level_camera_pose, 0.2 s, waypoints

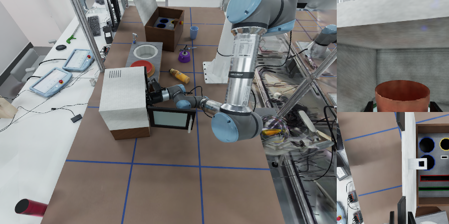R -271 528 1599, 0 100 0, 96 0 -28, 24. L -210 808 628, -93 0 -36, -36 0 93, 87. Camera 1014, 0 82 58, 100 0 0
R432632650500600500596500472024 L448702407407500464464500593087

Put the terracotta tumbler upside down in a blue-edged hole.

L448702407407500464464500593048
